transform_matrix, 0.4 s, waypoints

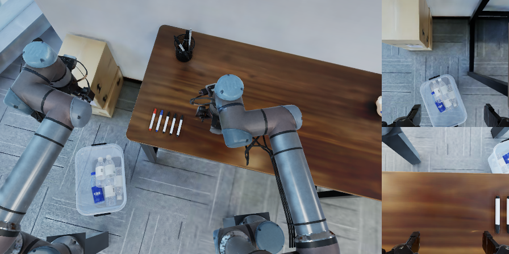R 440 -246 882, 0 0 -100, 32 95 0, 87. L 576 261 889, 0 0 -100, -32 -95 0, 87. Camera 138 -74 1854, 28 -8 -96, -10 -99 5
right matrix: -0.947 0.320 0.002 0.440 0.320 0.947 -0.001 -0.246 -0.003 -0.001 -1.000 0.882; gripper: 0.087
left matrix: 0.949 -0.316 0.000 0.576 -0.316 -0.949 -0.001 0.261 0.000 0.001 -1.000 0.889; gripper: 0.087

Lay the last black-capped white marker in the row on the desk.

right matrix: -0.947 0.320 -0.003 0.438 0.320 0.947 -0.001 -0.247 0.003 -0.002 -1.000 0.882; gripper: 0.088
left matrix: 0.949 -0.316 0.000 0.575 -0.316 -0.949 0.000 0.261 0.000 0.000 -1.000 0.889; gripper: 0.088
